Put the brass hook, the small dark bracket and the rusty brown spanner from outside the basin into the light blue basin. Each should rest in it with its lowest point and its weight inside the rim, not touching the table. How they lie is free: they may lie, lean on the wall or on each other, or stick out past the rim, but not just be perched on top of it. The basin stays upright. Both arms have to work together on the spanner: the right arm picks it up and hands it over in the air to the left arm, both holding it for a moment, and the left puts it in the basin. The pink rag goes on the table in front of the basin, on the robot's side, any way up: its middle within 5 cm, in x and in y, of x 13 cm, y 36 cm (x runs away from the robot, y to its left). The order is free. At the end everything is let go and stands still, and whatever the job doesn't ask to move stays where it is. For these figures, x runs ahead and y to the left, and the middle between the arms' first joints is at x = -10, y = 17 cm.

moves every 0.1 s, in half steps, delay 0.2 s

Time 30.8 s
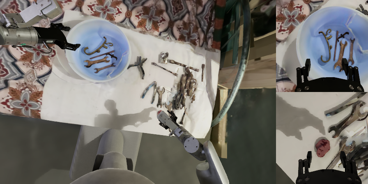C578 R573667220493595532565480573064e600580127 L461634308557574536553500415069e398583210

hold
hold
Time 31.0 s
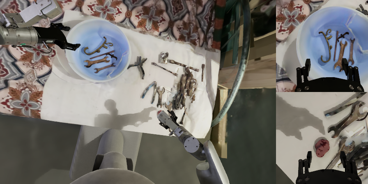C578 R574666220493594532565480573064e600580127 L461634308557574536553500415069e398583210

R498510500490500502500
R498522502480498504500
R502524512479498506491
R503522514477498507491
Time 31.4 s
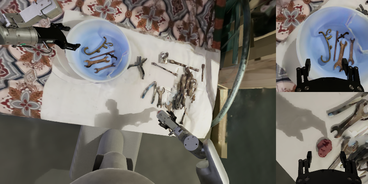C578 R573668219491596526565486575064e600581130 L461634308557574536553500415069e398583210

R502536512482498504493
R503546514492500502500
